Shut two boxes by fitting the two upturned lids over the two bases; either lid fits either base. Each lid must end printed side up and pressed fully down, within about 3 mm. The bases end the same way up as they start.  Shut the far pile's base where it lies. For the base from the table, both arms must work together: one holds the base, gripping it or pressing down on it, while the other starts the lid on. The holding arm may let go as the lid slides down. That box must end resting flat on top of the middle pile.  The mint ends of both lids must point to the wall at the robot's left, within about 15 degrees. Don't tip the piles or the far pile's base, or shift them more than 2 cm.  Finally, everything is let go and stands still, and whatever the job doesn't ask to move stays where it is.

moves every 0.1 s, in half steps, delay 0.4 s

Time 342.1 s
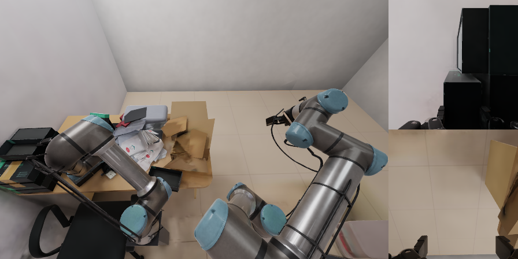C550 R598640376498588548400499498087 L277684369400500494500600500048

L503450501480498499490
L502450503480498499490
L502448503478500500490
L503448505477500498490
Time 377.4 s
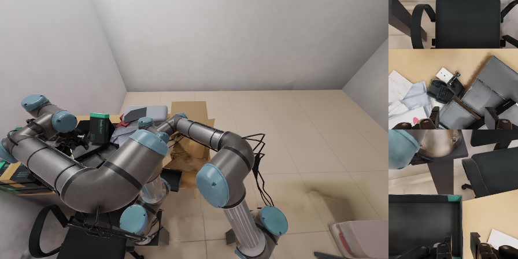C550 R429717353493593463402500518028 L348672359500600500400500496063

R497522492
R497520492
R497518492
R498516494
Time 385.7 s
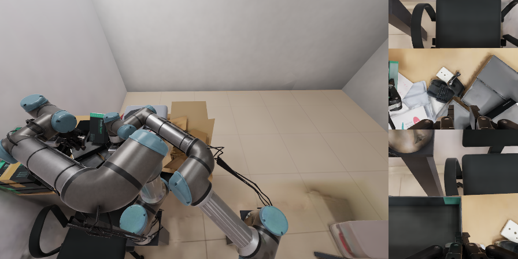C550 R394711357500594466400500500003 L348672359500600500400500496024

R514452525512500500497
R515452526512500500497
R515452526512500500497
R515452526512500500497
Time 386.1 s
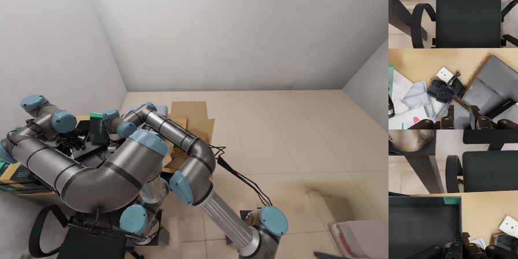C550 R395706359500595470400500500003 L348672359500600500400500496024

R513456523510500501497
R515458523510500501497
R518458524510500501497
R522458526510500501497
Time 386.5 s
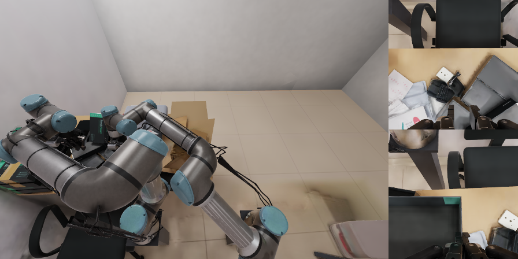C550 R396702362500596474400501500003 L348672359500600500400500496024

R523458528510500501497
R526460528510500501497
R526460528510500501497
R525460527510500501497
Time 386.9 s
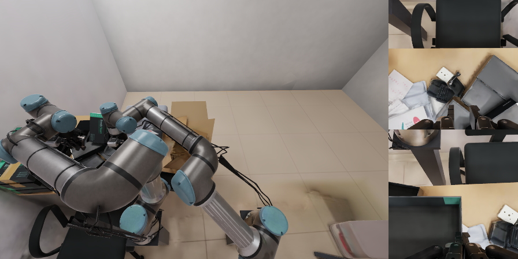C550 R398697364501597477400501500003 L348672359500600500400500496024

R528464527510500501497
R530466528510500501497
R533470529510500501497
R536470529510500501497
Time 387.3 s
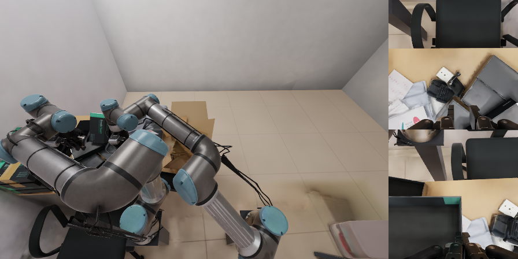C550 R401693367500598481400501500003 L348672359500600500400500496024

R537472531508500502497
R537472531507500500497
R535474527507500500497
R536478526507500500497
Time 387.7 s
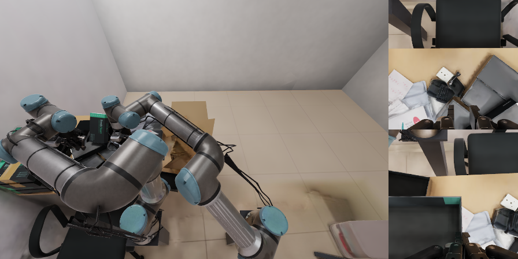C550 R404688371500599486400500500003 L348672359500600500400500496024

R539480527
R542482528
R542484528
R545486528504500499497
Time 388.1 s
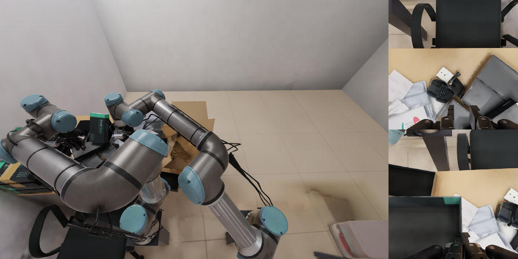C550 R408686373500599488400500500003 L348672359500600500400500496024

R544486526
R545486528506500501497
R537488524
R537488524 L512506500498502501500
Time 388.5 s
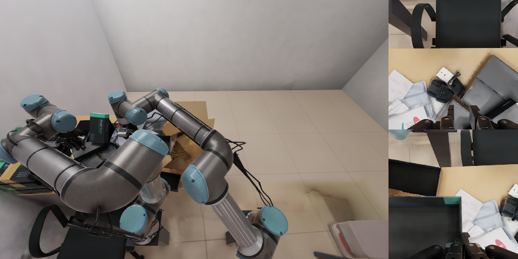C550 R413684377500600490400500500003 L348672359500600500400500496024

R539488522 L522512497
R540488524504500499497 L531518496497504499500
R543488525 L538522496
R544490526 L540524495496504501500
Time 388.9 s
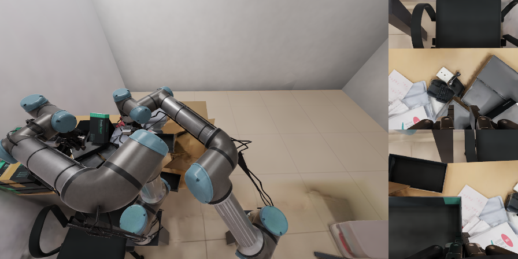C550 R418683380500600492400500500003 L348672359500600500400500496024

R544490526 L543524496
R544490526504500499497 L543524496
R543490525 L540524495496502501500
R543490525 L540524495
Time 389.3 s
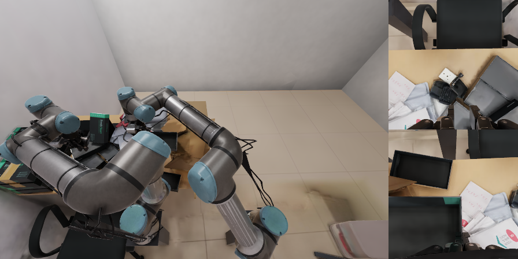C550 R422682382500600493400500500003 L351674359500600499400500498024

R543490525 L540524495496504501500
R544490526503500501497 L541524497
R544488526506500501497 L543524496
R544488526 L543526496497504499500
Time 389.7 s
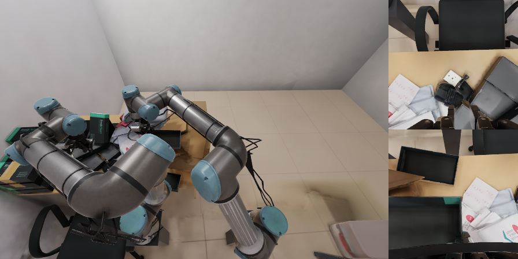C550 R427681385500600494400500500003 L355676358500600498400500499024

R544488526 L543526496
R545490525 L543526496496504501500
R543490525 L540524495
R543490525503500501497 L540524495
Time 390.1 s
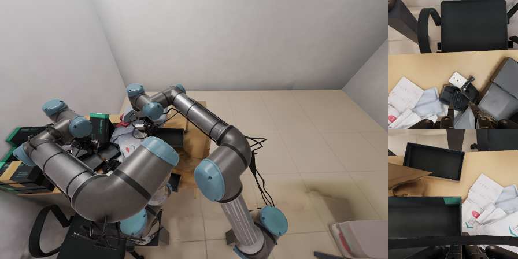C550 R432681387500600495400500500003 L360679358500600496400500500024

R543490525 L540524495496502501500
R543490525504500499497 L543524496
R544490526 L543524496496504501500
R544490526 L543526496
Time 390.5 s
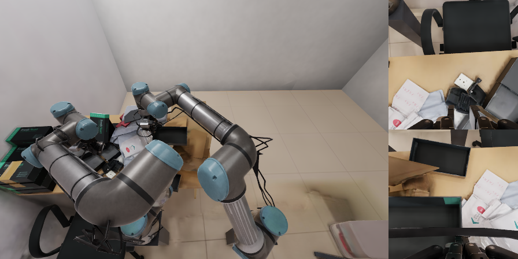C550 R437680390500600496400500500003 L366683357500600495400500502024

R544490526504500499497 L543526496
R545490525 L543526496496504501500
R543490525 L540524495
R531492518 L540524495
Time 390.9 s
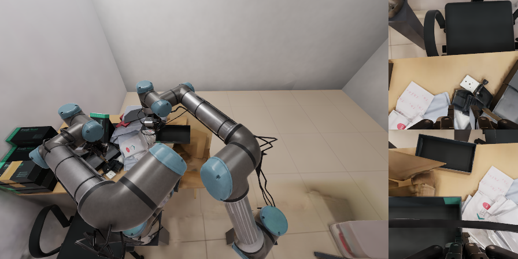C550 R442679393500600497400500500003 L371685357499600493400499503024

R522492512 L540524495496504501500
R513494508 L542524494
R508494504 L543524496
R505496504 L543526496496504501500
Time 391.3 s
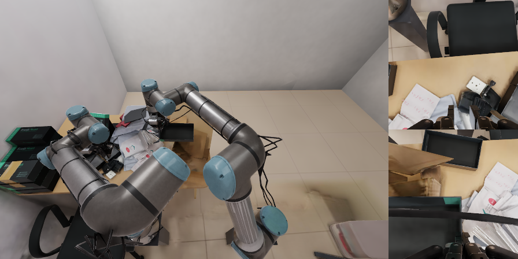C550 R447678396500600499400500500003 L375688356499600492400499504024

R504496502 L543526496
R504496502 L543526496
R502496503 L540524495497502499500
R502496503 L540524495497502499500
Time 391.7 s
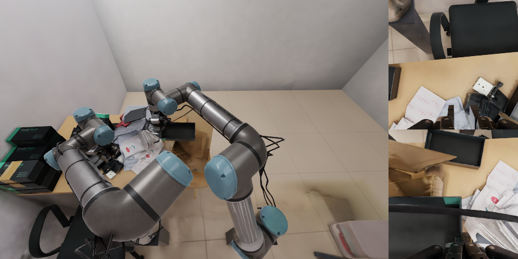C550 R449678397500600499400500500003 L381691356499600490400499506024

R502496503 L540524495496504501500
R501496502 L542524494
L543524496
L543526496496504501500
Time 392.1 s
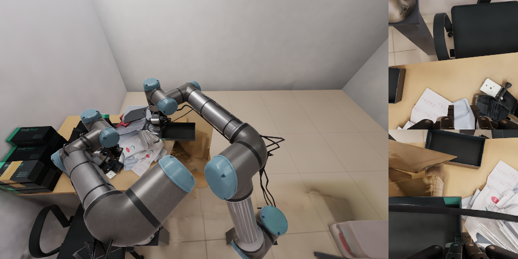C550 R449678397500600499400500500003 L386694355499599489400499507024

L543526496
L543526496
L540524495496504501500
L540524495
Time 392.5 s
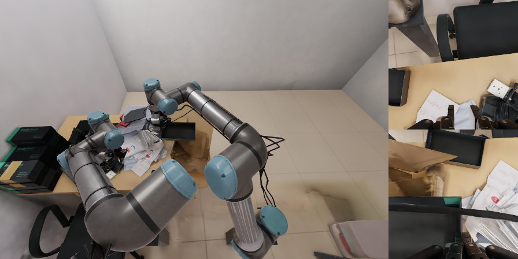C550 R449677397500600499400500500003 L391697355498599488400499508024

L540524495
L542524494496504501500
L542524494
L543526496
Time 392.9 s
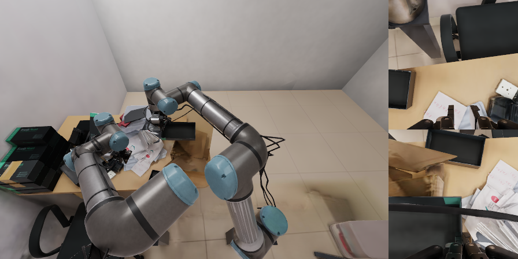C550 R449677397500600499400500500003 L396700354498599486400500510024

L543526496496504501500
L543526496
L540524495
L540524495
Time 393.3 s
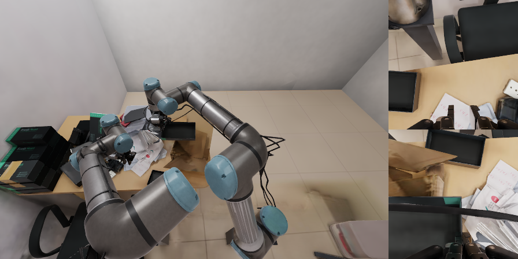C550 R449677397500600499400500500003 L401703353498599485401500511024

L540524495497502499500
L542524494496504501500
L543526496
L543526496
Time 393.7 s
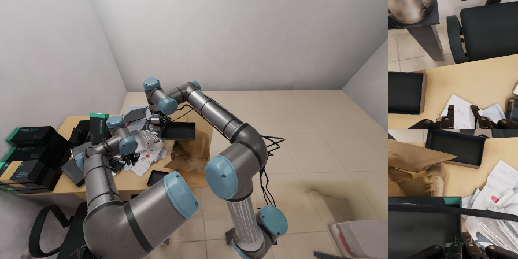C550 R449677397500600499400500500003 L406706353497599483401500513024

L543526496496504501500
L542526494
L540524495
L537524495496502501500
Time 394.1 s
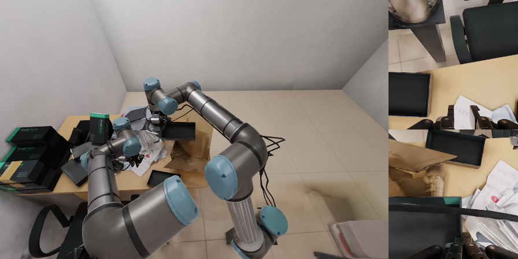C550 R449677397500600499400500500003 L411708353497598482401500514024

L536522496
L533520495
L531518496497502499500
L527518497
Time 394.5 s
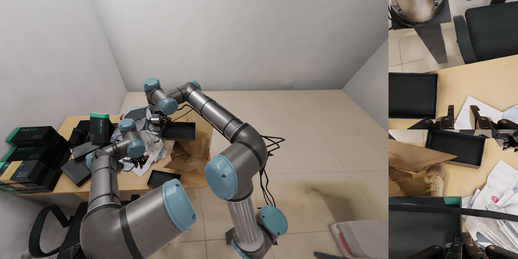C550 R449677397500600499400500500003 L416711352497598481401500515024

L524516496498504501500
L522514497
L519514497
L518512498
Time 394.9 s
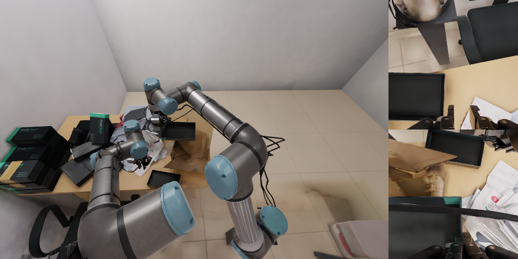C550 R449677397500600499400500500003 L420714352496598479401500516024

L515512497
L515510497
L513510498497500499500
L513508498
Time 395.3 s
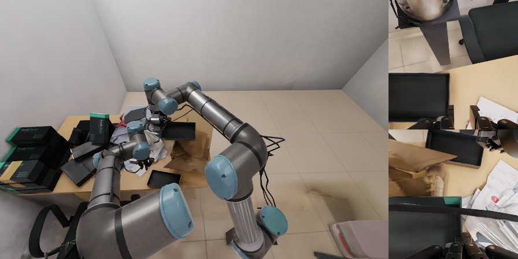C550 R449677397500600499400500500003 L422715351496598479401500517024

L512508500
L511506498
L509506499
L509506499
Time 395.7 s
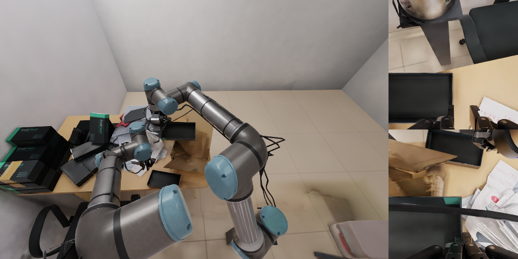C550 R449677397500600499400500500003 L424716351496598479402499518024

L509506499
L509506499
L509506499500502500500
L509506499
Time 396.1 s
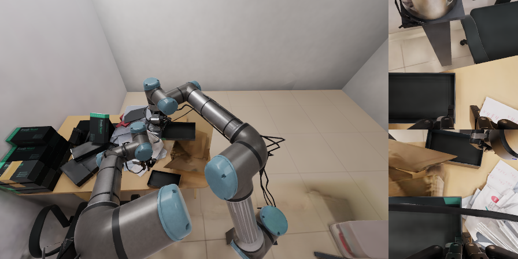C550 R449677397500600499400500500003 L425717351496597478402500518024

L509506499
L508506497
L506506498
L506506498
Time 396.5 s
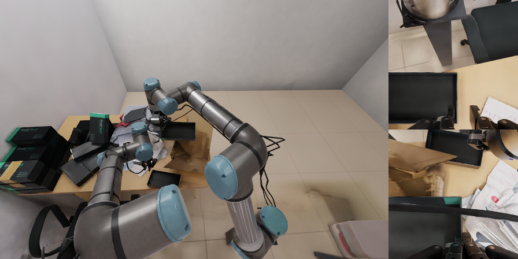C550 R449677397500600499400500500003 L426717351496597478402500518024

L504504499
L504504499
hold
hold
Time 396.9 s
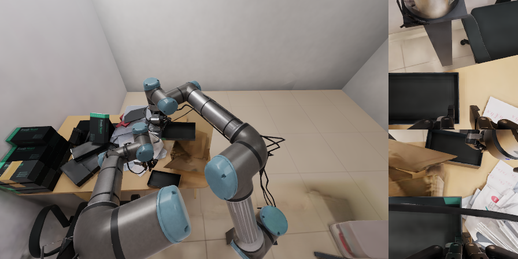C550 R449677397500600499400500500003 L427718351496597478402500518024

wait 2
L499512496
L498524494497500499500
L497534492
L496542491
L495544489
L496536491
L496534491
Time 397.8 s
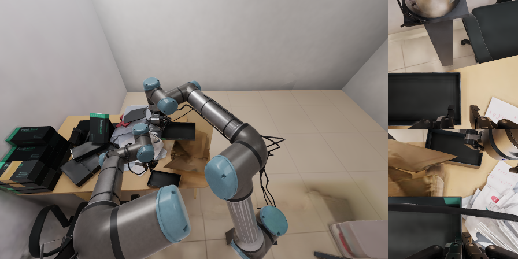C550 R449677397500600499400500500003 L428720350496597478402500518024

L496532491
L496532491
L495532492
L496530493
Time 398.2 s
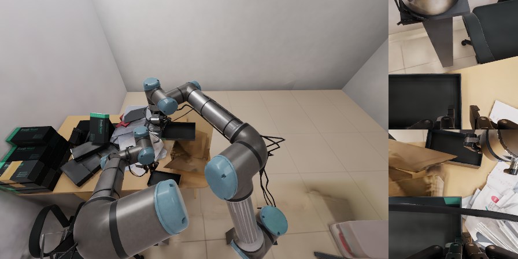C550 R449677397500600499400500500003 L428725349496597477402500518024

L497526495
L497522495
L497520495
L497520495
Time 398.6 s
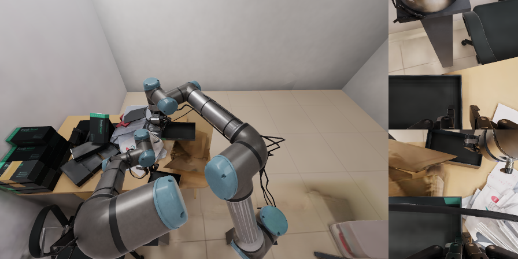C550 R449677397500600499400500500003 L427728348496597477402500518024

L498518494
L498518494
L498516497
L498514497
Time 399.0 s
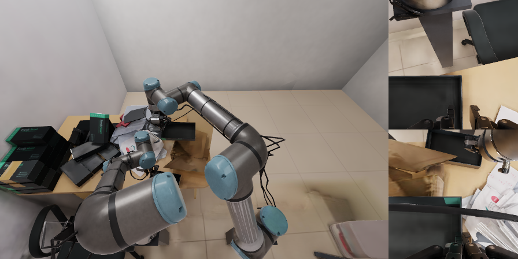C550 R449677397500600499400500500003 L427731348496597477402500518024

L498512497
L498510497
L498510497
L499510498
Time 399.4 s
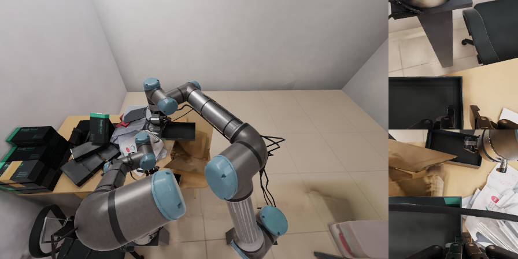C550 R449677397500600499400500500003 L427733347496597477402500518024

L499508498
L499508498
L499508498
L498508497
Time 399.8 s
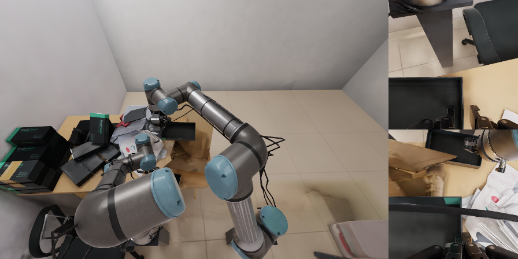C550 R449677397500600499400500500003 L427735347496597477402500518024

L496508498
L496508498
L497508499
L499508498
